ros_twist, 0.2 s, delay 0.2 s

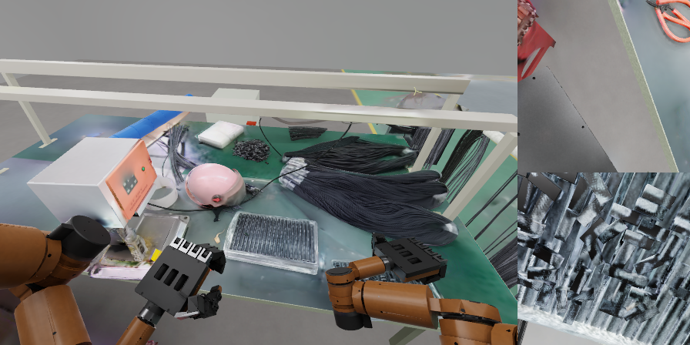R 487 -504 30, -4 -13 -99, 35 92 -14, 41, tips -95 -77 146, -98 -117 150, -74 -135 149, -38 -91 42, -19 -109 35. L 397 115 159, 17 -37 -92, 98 17 11, 41, tips -94 77 146, -98 118 149, -73 135 148, -37 90 43, -19 109 34. Base. Head 0 39. Camera 95 -1 787, 78 0 -63, 0 -100 0

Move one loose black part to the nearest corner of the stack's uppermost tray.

right_twist: {linear: {x: 0.002, y: -0.004, z: -0.006}, angular: {x: -0.01, y: -0.01, z: 0.00}}
right_gripper: {position: 0.040}
right_thumb: {thumb_x: 0.000, thumb_y: 0.000, thumb_z: 0.000}
right_index: {index_x: 0.000, index_y: 0.000, index_z: 0.000}
right_middle: {middle_x: 0.000, middle_y: 0.000, middle_z: 0.000}
right_ring: {ring_x: 0.000, ring_y: 0.000, ring_z: 0.000}
right_little: {little_x: 0.000, little_y: 0.000, little_z: 0.000}
left_twist: {linear: {x: 0.000, y: 0.000, z: 0.000}, angular: {x: 0.00, y: 0.00, z: 0.00}}
left_gripper: {position: 0.040}
left_thumb: {thumb_x: 0.000, thumb_y: 0.000, thumb_z: 0.000}
left_index: {index_x: 0.000, index_y: 0.000, index_z: 0.000}
left_middle: {middle_x: 0.000, middle_y: 0.000, middle_z: 0.000}
left_ring: {ring_x: 0.000, ring_y: 0.000, ring_z: 0.000}
left_little: {little_x: 0.000, little_y: 0.000, little_z: 0.000}
cmd_vel: {linear: {x: 0.000, y: 0.000}, angular: {z: 0.00}}
head: {pan: 0.00, tilt: 0.00}
